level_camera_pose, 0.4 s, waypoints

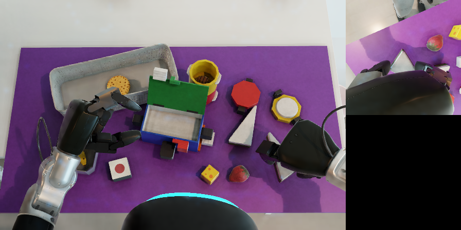R 196 798 217, -10 99 -8, -92 -7 38, 44, tips -31 57 136, -32 109 128, -56 41 57. L -73 692 267, 96 25 13, 5 -60 80, 34, tips 3 62 132, 5 103 135, 44 42 57. Camera 855, -1 93 37, 100 1 0
R549700304490599492408493538044t500500500i500500500m500500500 L482673317596525513505440580034t500500500i500500500m500500500

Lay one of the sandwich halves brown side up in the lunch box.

R535687306446574460423476560000 L488668316600493503493434575041
